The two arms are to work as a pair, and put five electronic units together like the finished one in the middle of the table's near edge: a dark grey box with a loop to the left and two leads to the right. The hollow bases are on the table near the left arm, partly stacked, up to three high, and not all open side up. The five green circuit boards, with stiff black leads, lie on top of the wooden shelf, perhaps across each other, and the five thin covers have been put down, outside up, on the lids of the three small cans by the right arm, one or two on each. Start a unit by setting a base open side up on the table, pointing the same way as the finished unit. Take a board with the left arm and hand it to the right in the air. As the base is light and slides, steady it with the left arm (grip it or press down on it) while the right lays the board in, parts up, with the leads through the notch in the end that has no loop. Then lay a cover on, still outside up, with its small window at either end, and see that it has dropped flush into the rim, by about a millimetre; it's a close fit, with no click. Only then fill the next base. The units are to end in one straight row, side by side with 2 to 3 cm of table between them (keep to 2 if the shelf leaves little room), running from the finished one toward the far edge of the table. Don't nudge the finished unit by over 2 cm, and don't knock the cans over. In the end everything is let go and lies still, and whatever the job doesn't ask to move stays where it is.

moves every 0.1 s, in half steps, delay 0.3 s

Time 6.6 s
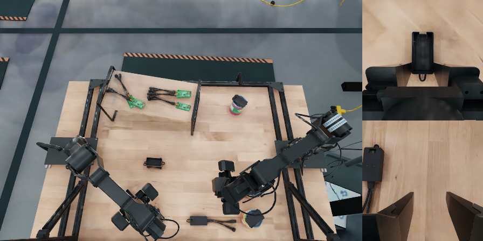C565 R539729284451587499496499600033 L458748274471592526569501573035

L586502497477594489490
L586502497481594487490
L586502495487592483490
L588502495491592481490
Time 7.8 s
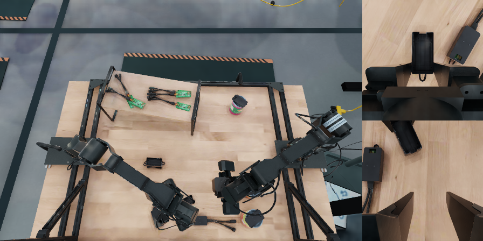C565 R539729284451587499496499600033 L510746271528596503542490410035

L524512499508522492490
L522522499508520492490
L512530499506512496490
L504534500
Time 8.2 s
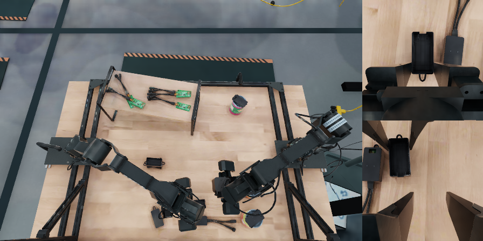C565 R539729284451587499496499600033 L519746271538592501513495401035

L498522500
L498508502
L500500500500500500520
L500500500498500500520
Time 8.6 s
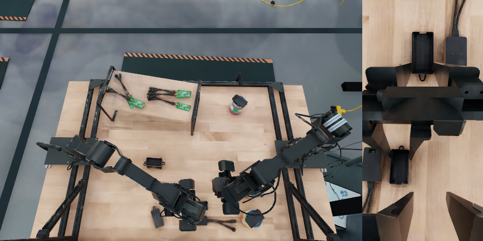C565 R539729284451587499496499600033 L521752271541591501504499400035

L498502500500500500518
hold
hold
hold
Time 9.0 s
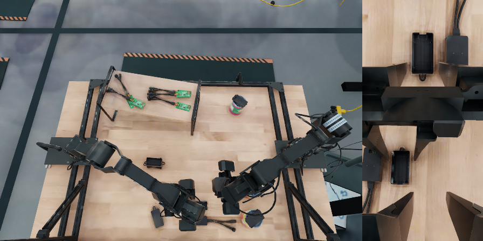C565 R539729284451587499496499600033 L521752271541591501504499400052

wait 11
L492472500498498500500
L484446501
L471440524486464503500
L460450544472432504500
L459466558466412506500
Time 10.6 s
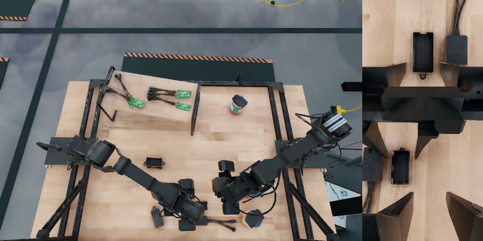C565 R539729284451587499496499600033 L521751271541591501504499400053

L461478560466410506500
L461484558466410506500
L461482558468410504500
L463480558468410504500
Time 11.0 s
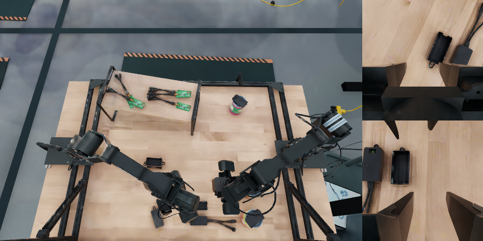C565 R539729284451587499496499600033 L513739279538593503548483414053

L461482558470410504500
L461482558468410504500
L463482556468408504500
L463482556470410502500
